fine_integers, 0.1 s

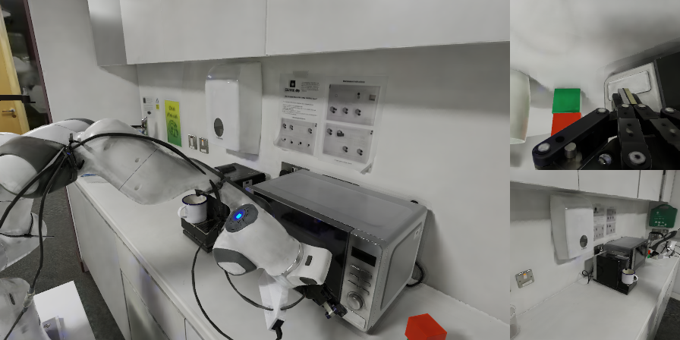R 577 -548 82, 57 -37 -74, 54 84 0, 0. Camera 97 -785 576, 63 71 -31, 75 -66 2
57693,-54816,8168,6843,23150,-2627,11

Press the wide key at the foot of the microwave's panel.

59173,-55004,4750,6864,23016,-2731,0
